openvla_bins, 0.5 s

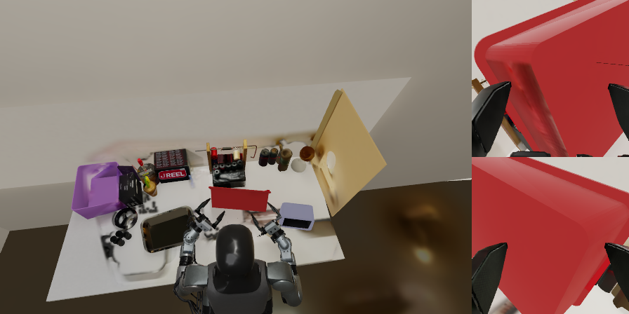R 112 236 1107, -56 -78 29, 80 -59 -4, 82. L -87 222 1113, 67 -72 19, 70 69 18, 82. Camera 1227, 2 -54 -84

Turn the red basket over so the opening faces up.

128 129 130 136 130 128 255 128 128 130 133 126 128 255
